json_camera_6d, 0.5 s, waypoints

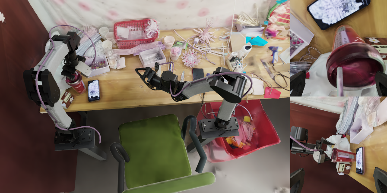R -26 -119 980, -83 -42 36, 25 29 92, 89. L -381 -133 1024, -14 44 89, -33 82 -46, 89. Camera 1040, -1 -42 -91
{"right": {"position": [-0.026, -0.119, 0.980], "rotation": [0.493, -0.859, 0.136, 0.251, 0.290, 0.923], "gripper": 0.089}, "left": {"position": [-0.381, -0.133, 1.024], "rotation": [0.932, 0.362, -0.026, -0.333, 0.824, -0.458], "gripper": 0.089}}

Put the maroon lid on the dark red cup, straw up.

{"right": {"position": [-0.026, -0.119, 0.980], "rotation": [0.493, -0.859, 0.136, 0.251, 0.290, 0.923], "gripper": 0.089}, "left": {"position": [-0.333, -0.141, 0.970], "rotation": [0.875, 0.482, -0.042, -0.474, 0.836, -0.276], "gripper": 0.089}}
